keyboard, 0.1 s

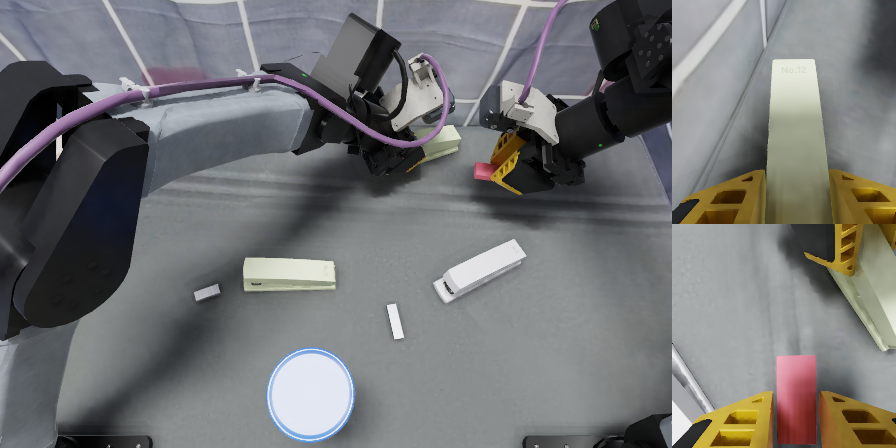R 205 463 286, -55 83 6, 16 4 99, 19. L 105 514 358, 65 72 25, 36 0 -93, 27. Camera 554, 0 91 41, 100 0 0

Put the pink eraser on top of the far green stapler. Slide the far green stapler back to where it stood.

R> x4 L> a1 f1 s1 z19
